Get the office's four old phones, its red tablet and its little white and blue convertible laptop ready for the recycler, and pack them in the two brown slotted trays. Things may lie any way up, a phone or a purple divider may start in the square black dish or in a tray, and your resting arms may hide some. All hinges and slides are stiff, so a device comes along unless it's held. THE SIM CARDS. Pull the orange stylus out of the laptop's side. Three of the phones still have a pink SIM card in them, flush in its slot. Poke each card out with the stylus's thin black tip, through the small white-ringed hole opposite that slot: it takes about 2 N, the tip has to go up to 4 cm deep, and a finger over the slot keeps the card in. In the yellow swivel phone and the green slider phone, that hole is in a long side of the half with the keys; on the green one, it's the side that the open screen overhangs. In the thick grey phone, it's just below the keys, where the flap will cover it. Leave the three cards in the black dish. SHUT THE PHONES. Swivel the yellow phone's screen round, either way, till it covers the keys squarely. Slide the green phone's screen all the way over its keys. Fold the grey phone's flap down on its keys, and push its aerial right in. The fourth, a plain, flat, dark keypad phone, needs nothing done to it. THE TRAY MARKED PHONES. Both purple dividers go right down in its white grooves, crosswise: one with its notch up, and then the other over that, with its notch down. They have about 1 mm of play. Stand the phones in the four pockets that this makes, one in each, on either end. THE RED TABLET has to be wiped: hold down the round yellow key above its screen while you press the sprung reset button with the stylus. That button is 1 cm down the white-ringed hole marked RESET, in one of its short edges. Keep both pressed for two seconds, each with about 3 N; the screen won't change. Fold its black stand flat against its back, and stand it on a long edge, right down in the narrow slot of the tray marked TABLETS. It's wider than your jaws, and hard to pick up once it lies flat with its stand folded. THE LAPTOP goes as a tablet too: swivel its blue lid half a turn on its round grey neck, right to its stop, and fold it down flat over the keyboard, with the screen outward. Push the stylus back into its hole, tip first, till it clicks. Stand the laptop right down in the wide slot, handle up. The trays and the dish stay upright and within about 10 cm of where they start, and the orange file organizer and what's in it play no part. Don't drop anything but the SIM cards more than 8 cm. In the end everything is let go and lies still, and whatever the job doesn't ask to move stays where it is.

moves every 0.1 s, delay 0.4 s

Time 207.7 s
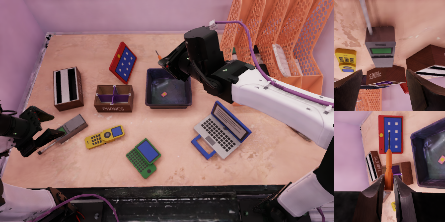C561 R497624360458548577562577486013 L407661320522595521435498576071

L498507497497500502500
L499504498
hold
hold
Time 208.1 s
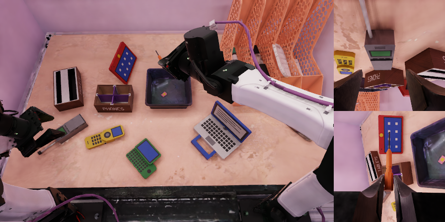C561 R497624360458548577562577486013 L406662320520596519434499575071

hold
hold
hold
hold
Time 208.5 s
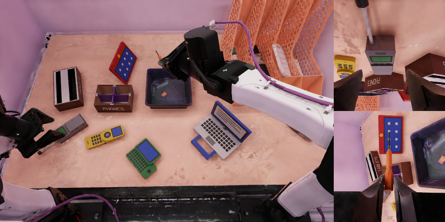C561 R497624360458548577562577486013 L406664319518597517434499575071

hold
L503507501
L505514501
L506518501500501498500
L504518502
L501515504
L501512505
L501507504
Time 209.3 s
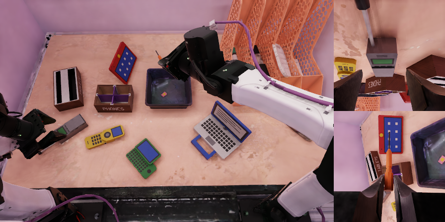C561 R497624360458548577562577486013 L407666319519597517435499576071

L501507504
L501507503
L501509503
L502510503
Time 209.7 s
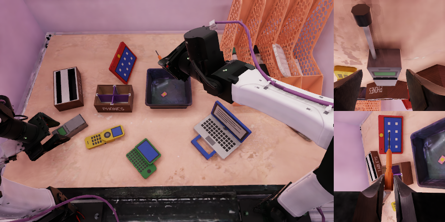C561 R497624360458548577562577486013 L408671319519597516435501576071

L502507503
L501504503
L501501502
hold
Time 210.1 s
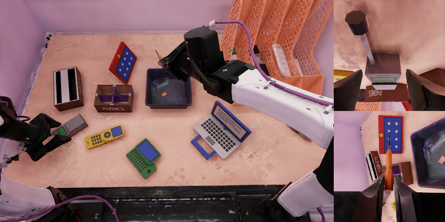C561 R497624360458548577562577486013 L407673319519597516435500576071

hold
hold
hold
hold
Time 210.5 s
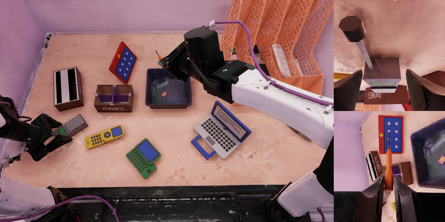C561 R497624360458548577562577486013 L408675320519597517435499576071

L501500500500500500460
L500500500500500500460
L500500500500500500460
L500500500500500500460
L500500500500500500460
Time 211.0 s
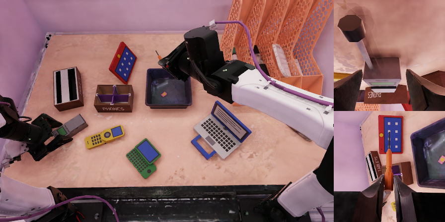C561 R497624360458548577562577486013 L408675320520597517435500576066

L500500500500500500460
hold
hold
hold
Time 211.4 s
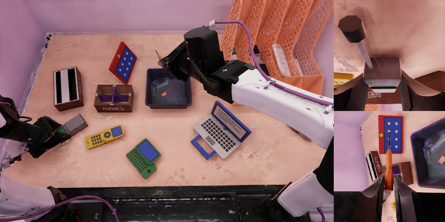C561 R497624360458548577562577486013 L408675320520597517435500576046

hold
L502487492497503500490
L505474484494507500490
L507463486499520507490
L508454493506532516490
L513452499512544522490
L518456498513549524490
L520461496512551524490
L519464495511551525490
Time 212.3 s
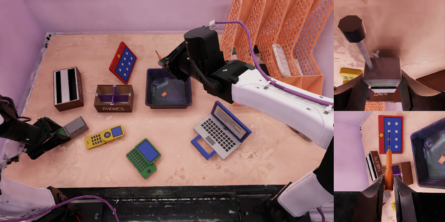C561 R497624360458548577562577486013 L410671317520597512440502580046

L519464497512551526490
L518463500514551527490
L518463502515550528490
L518463504515550528490
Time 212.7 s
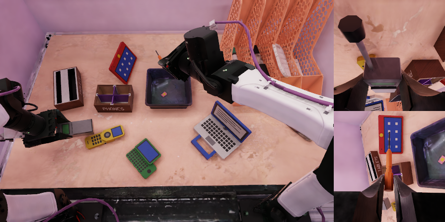C561 R497624360458548577562577486013 L417661317509598517477485596046

L518463506516549529490
L519463507517548530490
R511506491495495496490 L520462508519547531490
R523511481491489492490 L521461511521546531490
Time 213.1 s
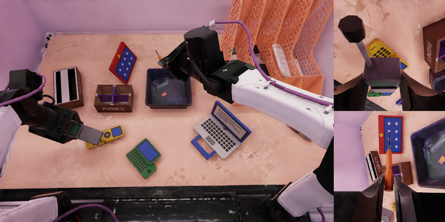C561 R497624360458548577562577486013 L428653315499596527538476589046

R546514464482485490490 L523459515524545531490
R565513451475483489490 L525458519526543530490
R575510439470484489490 L529456521529542529490
R575509431468485489490 L533454523531542528490
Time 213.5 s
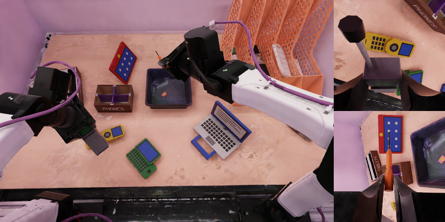C561 R497625360457549576563577486013 L438647314494592539582482554046

R569511425466487489490 L536454522533541527490
R563507424466490490490 L538455520534540527490
R549504423467493492490 L540457518535538527490
R537503423467495494490 L541461515535536527490
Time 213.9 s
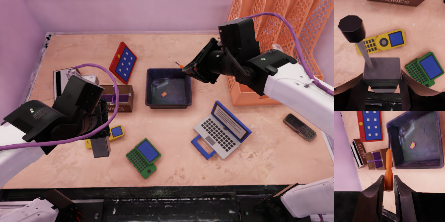C561 R518625351456565562570568478013 L450642313495583555600502506046

R521505420467497496490 L543463512537533526490
R511506419467499498490 L546464511538532524490
R500508418469500498490 L548468507539531524490
R491512416470501498490 L548471505538530524490
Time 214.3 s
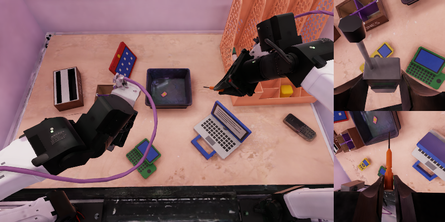C561 R539626334462583540577552464013 L464635314508569572588530462046

R484517417471499498490 L550474502540529523490
R481519422473498498490 L552474500541529522490
R484515439477501498490 L554476498544528520490
R486512451480503498490 L557475497545528518490
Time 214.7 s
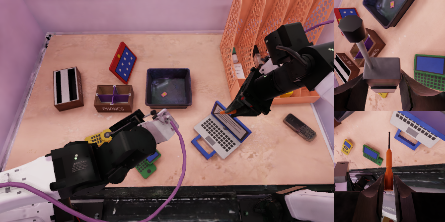C561 R543627315465592519580540454013 L479633312524552582554563444046

R487508461483504498490 L556480496545524516490
R487508463484504498490 L555483496545522513490
R488509462485501497490 L547488497539517509490
R490509462486498497490 L539493497533513505490
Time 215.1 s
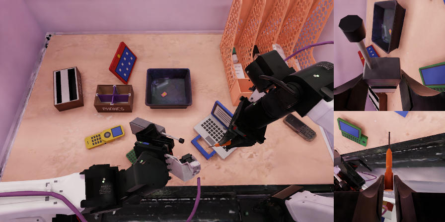C561 R537631296467594501583530453013 L495638308542538582510588454046

R494507471489498498490 L527482499524508498490
R498504480491500498490 L516468500517504491490
R500502488492502498490 L509455502511501485490
R500501489493502498490 L505459502508500485490
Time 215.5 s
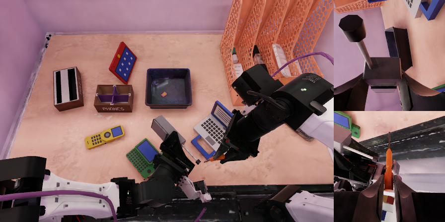C561 R533634287468595493584525451013 L508647306554526580477596484046

R500502489493501498490 L503468502505499488490
R501502489493501498490 L502472502504499489490
R501502491493501498490 L502476502503499490490
R502502492494500498490 L501479502502499491490
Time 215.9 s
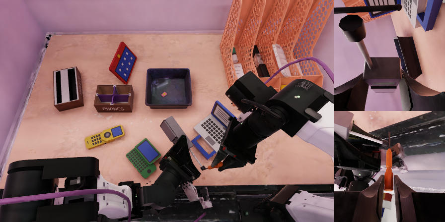C561 R532635283469595490585523452013 L513649306558519579471596499046

R503502494495500498490 L501484501502499493490
R502502496497500498490 L500490501501499496490
R501502498 L500496501
hold
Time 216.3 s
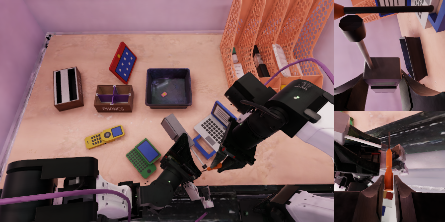C561 R531634282468594488584522451013 L513645306560513579476597502046

hold
hold
hold
hold
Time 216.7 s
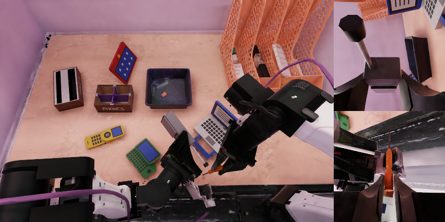C561 R532635281470594485584519450013 L513641306560509580481598503046

L502501500
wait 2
L500502500
L500503500
L500503500
L500502500
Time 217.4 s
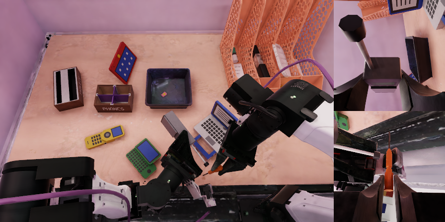C561 R532635281470594485584519450013 L514641306559509580481598503046

hold
hold
hold
hold
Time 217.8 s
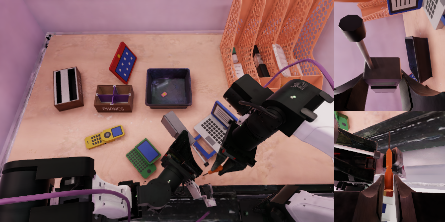C561 R532635281470594485584519450013 L514641306559509580481598503046

R499499505499501501490
R497498511498502503490
R494497514499501502490
R491494516
R488490517502499504490
R486488518503499505490
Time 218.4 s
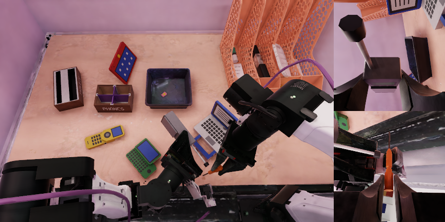C561 R532635281470594484584518450013 L514641306559509580480598503046

R486488518503499505490
R486489518503499505490
R484488520503499505490
R482487523505499506490 L502501498
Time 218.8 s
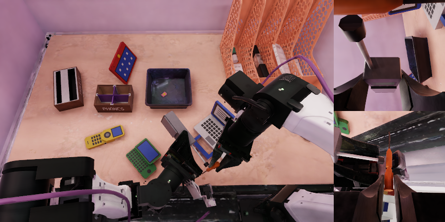C561 R530636283472594482584515448013 L514641306559509580480598503046

R481486525506499507490 L502501498
R481486526506499507490 L502501499
R481486525506500507490
R482487524506499507490 L502501499
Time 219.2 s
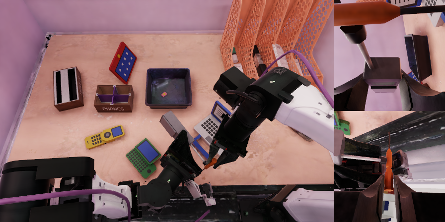C561 R529636285474594479584511448013 L513641306558509581480598503046

R484487521506499507490 L502501498
R485487521506500507490 L502501498
R485487521507499507490
R484487521507499507490
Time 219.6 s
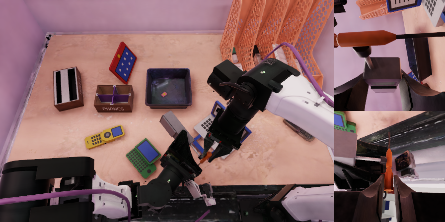C561 R526635289475594478584511448013 L513641306558509581480598503046

R485488520507499507490
R487489518506500507490
R489490516506500507490
R490490515506500507490
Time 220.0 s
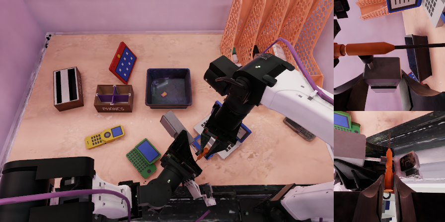C561 R524634291474594478584511448013 L513641306558509581480598503046

R490490514506500507490
R490490514506500507490
R490491513506499507490
R491493511505499506490 L500502500
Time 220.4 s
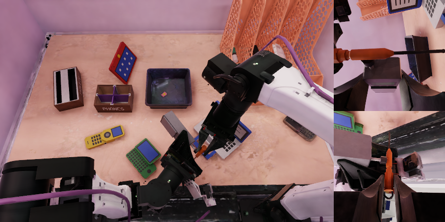C561 R523634293474594479584511448013 L513641306559509580480598503046

R494496508503500504490 L499502500
R496498505502500503490 L499502500
R498499502 L499502500
R499499502 L499502500
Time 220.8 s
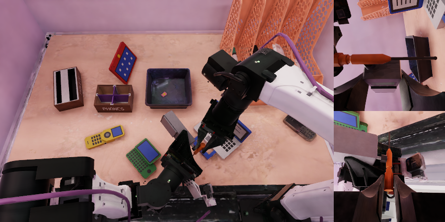C561 R522633294472594481584515449013 L513641306559509580481598503046

R499499502 L499502500
R499499502 L499502500
R499499502 L499502500
R499500502 L500502500
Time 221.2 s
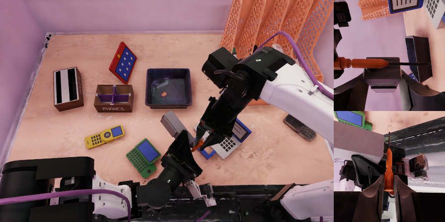C561 R521632296470594483584518449013 L513641306559509580481598503046

R499500502 L500502500
R499500501 L500502500
L500502500
L500502500
L500502500
L500502500
L500502499
L501502499
L501502499
L501502499
hold
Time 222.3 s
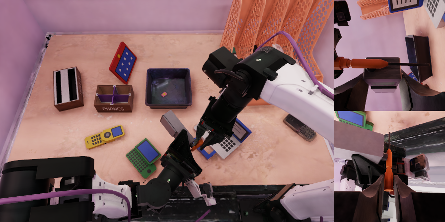C561 R521632296469593483584519449013 L513641306558509581481598503046

hold
hold
R506501492 L491499502497497493490
R512504483500501500490 L481498505494494487490
R512503484 L472497507491491481490
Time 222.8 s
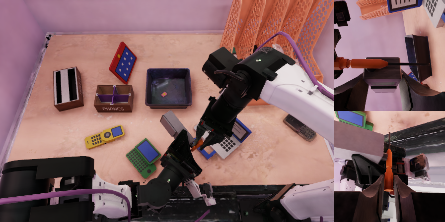C561 R521632296469593483584519449013 L513641306558509581481598503046

R512503485496501497490 L467493509490489477490
R512506486492501494490 L457488514487485470490
R513511485490501491490 L449485518485482466490
R515512483489500490490 L439484526481480461490
R516512481488500489490 L433487532478478460490
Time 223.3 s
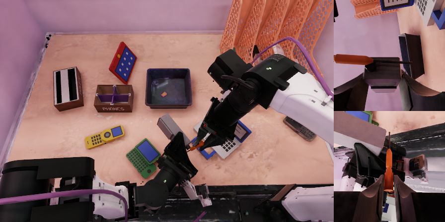C561 R520631296462592490582529451013 L510645306558513580483598497046

R516512481488500489490 L430489538475476457490
R516512481489500490490 L431492540472475454490
R514509483491500491490 L434491545471473451490
R512505486493500493490 L436493548470472449490
